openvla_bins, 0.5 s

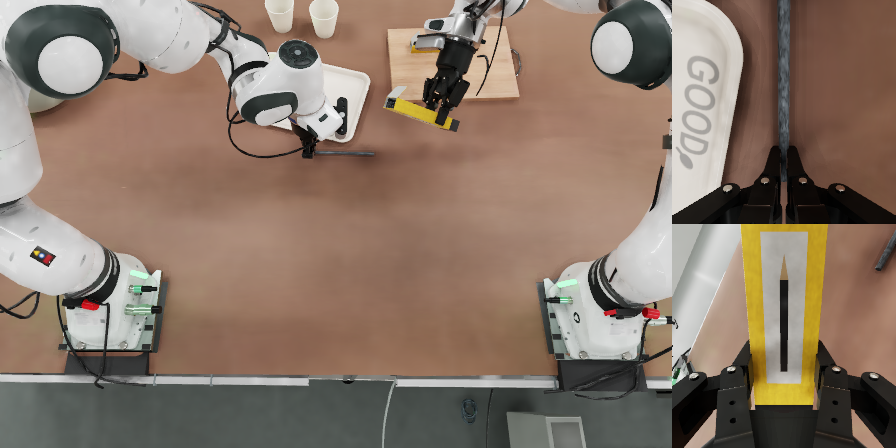R 228 -244 1066, -30 94 17, -42 -29 86, 45. L -63 -185 1153, 1 35 94, -3 94 -35, 7. Camera 1028, -1 -35 -94

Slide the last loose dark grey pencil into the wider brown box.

128 128 128 128 128 128 16 129 121 109 131 125 129 0
